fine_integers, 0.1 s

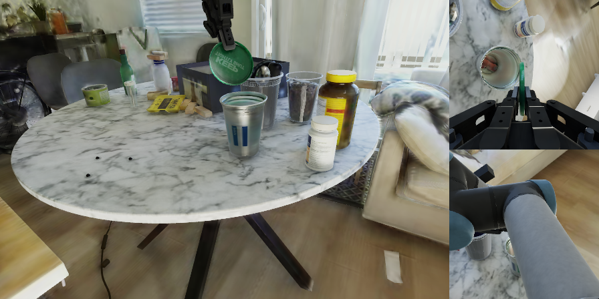R 512 -333 226, -24 -48 -84, -46 -71 53, 8. Camera 97 -648 273, 69 56 -46, 60 -79 -5
51222,-33273,22620,24820,-7156,-1384,760

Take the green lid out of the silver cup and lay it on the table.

50828,-32412,23333,23900,-6307,-1666,2
